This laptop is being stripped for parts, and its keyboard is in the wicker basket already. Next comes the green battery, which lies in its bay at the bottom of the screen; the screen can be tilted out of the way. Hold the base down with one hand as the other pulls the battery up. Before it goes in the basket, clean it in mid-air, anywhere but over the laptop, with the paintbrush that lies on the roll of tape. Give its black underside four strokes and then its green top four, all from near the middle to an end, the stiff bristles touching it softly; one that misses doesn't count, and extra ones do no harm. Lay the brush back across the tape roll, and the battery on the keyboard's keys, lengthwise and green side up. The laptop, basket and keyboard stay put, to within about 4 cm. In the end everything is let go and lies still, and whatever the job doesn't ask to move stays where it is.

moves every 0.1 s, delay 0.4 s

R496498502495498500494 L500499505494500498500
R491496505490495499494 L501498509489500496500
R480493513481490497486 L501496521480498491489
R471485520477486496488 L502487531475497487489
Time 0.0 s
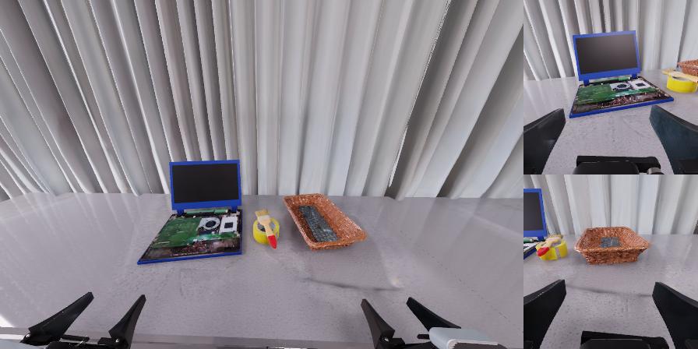C522 R569596300493514599600507506101 L427587298502503600600508497101

R459481530475482493482 L503480545474493481486
R450481536475480492487 L503480554473489478491
R441482543477479490483 L503482566474483475486
R435482546479480489488 L504483574476480474490
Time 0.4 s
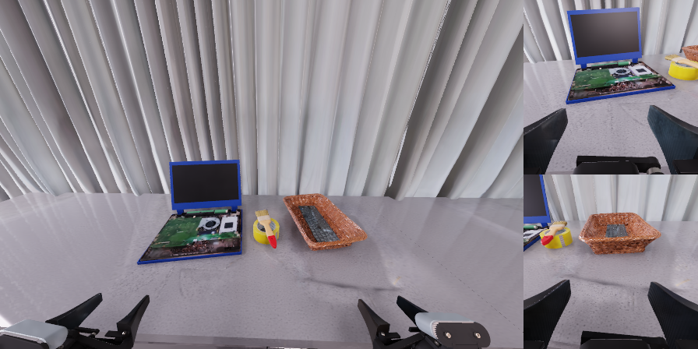C522 R565597302486530594599507512088 L427592301502522598600504497093

R432483549483482490484 L504484583480475472485
R430484549486483490489 L506485588482472470489
R431485548490485491485 L506487590486468469485
R431485547492486492489 L507485588490466469490
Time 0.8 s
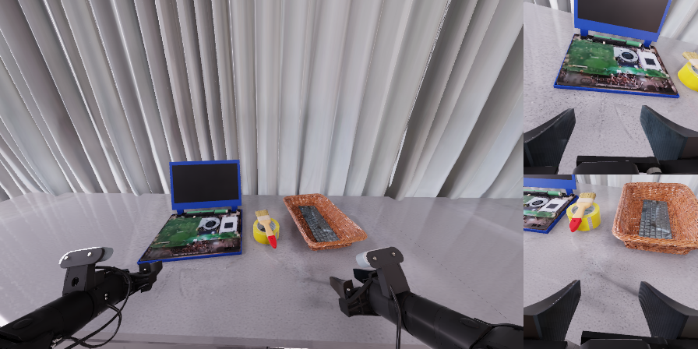C522 R547592313469558575594507533065 L427590318499554584597480515075

R431485546495488494484 L506485584494466471487
R432484545497490495489 L507483581497466472491
R432483544499491497485 L506480575500468473488
R434481543501492498489 L506477570503469475491
